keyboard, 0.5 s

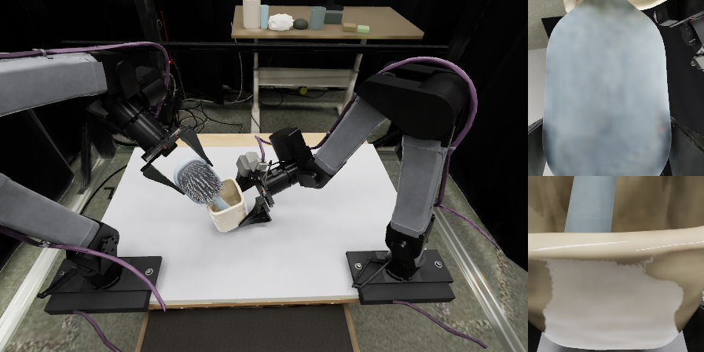R -59 524 400, -89 30 -35, -40 -13 91, 81. L -130 368 360, 65 72 -25, 65 -36 66, 71. Camera 572, 1 71 70, 100 -2 0

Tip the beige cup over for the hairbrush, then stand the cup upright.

R> a3 f17 s7 k2 e2 j3 x21 L> d4 f12 s1 k3 q3 j3 x21
